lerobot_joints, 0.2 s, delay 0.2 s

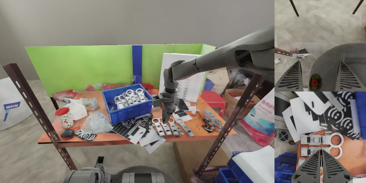R joints 35 -25 -131 -81 40 -28 55, 414 -153 41, 0 0 -100, 98 19 0, 4. L joints 95 -1 1 -114 1 65 0, 215 224 -228, 41 0 -91, 0 -100 0, 119. Base. Camera -121 24 587, 86 1 -50, 0 -100 -1
{"right_j1.pos": 35.0, "right_j2.pos": -25.4, "right_j3.pos": -130.8, "right_j4.pos": -80.8, "right_j5.pos": 40.2, "right_j6.pos": -28.5, "right_j7.pos": 55.1, "right_grip.pos": 3, "left_j1.pos": 94.9, "left_j2.pos": -0.7, "left_j3.pos": 0.5, "left_j4.pos": -114.4, "left_j5.pos": 0.8, "left_j6.pos": 65.2, "left_j7.pos": 0.2, "left_grip.pos": 99, "forward.pos": 0.0, "left.pos": 0.0, "turn_left.pos": 0.0}

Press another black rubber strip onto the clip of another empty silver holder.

{"right_j1.pos": 35.3, "right_j2.pos": -26.1, "right_j3.pos": -131.3, "right_j4.pos": -81.1, "right_j5.pos": 40.2, "right_j6.pos": -28.0, "right_j7.pos": 54.8, "right_grip.pos": 0, "left_j1.pos": 94.9, "left_j2.pos": -0.7, "left_j3.pos": 0.5, "left_j4.pos": -114.4, "left_j5.pos": 0.8, "left_j6.pos": 65.2, "left_j7.pos": 0.2, "left_grip.pos": 99, "forward.pos": 0.0, "left.pos": -0.1, "turn_left.pos": 0.0}
